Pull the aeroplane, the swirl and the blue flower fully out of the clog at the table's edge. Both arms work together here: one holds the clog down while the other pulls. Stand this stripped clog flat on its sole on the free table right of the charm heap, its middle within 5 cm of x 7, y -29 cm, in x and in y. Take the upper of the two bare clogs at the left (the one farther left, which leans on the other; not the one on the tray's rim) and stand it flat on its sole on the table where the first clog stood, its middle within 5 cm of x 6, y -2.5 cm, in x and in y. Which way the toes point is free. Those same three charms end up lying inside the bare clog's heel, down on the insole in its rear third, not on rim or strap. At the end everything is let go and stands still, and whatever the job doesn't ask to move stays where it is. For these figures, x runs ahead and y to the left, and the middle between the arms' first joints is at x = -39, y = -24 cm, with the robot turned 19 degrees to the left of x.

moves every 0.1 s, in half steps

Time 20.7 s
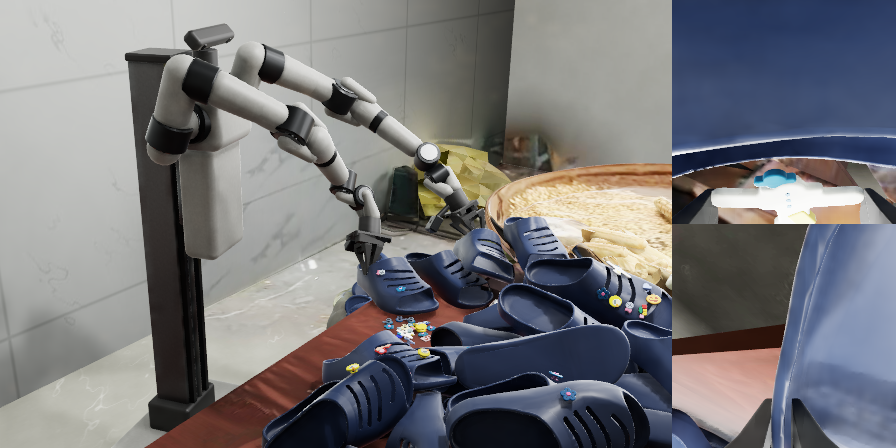C520 R521700700494579440591530529007e477602685 L597691735552582478476539589054e503603771

L509532482
L500522483
L496510488
L498502493499500502514
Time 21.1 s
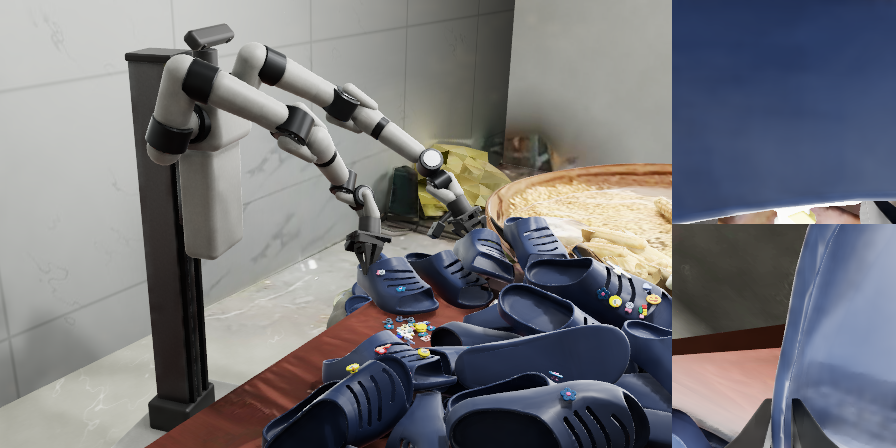C520 R521700700494579440591530529007e477602685 L598694734551583477476539589054e504606768

L498502495499500502509
L498502493499500502508
L498502495
L498502495
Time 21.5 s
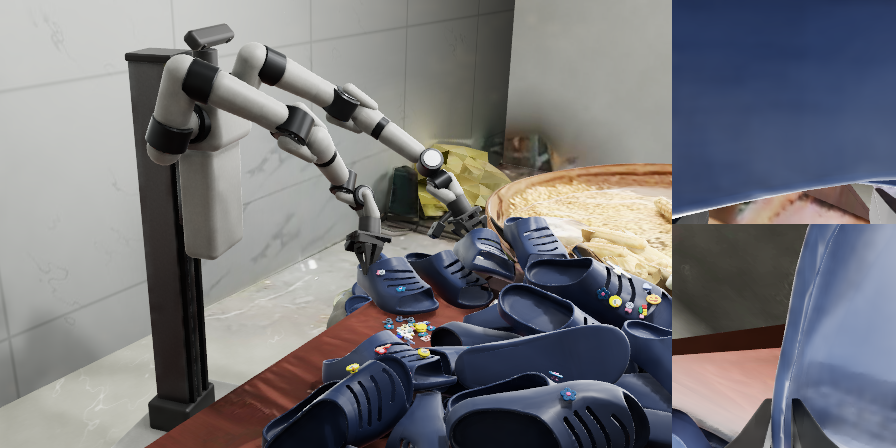C520 R521700700494579440591530529007e477602685 L598694733551583477476539589061e504606767

L498502495
L498502495
L498502495
L500502496
